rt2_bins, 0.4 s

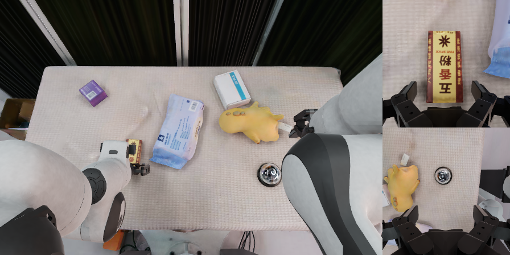R 332 -249 312, 1 -2 -100, -100 -3 -1, 85. L 379 180 23, 34 -3 -94, -8 -100 0, 85. Camera 192 -3 845, 36 -2 -93, -1 -100 2

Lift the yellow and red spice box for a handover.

0 128 128 128 128 128 128 0 128 128 128 128 128 127 120
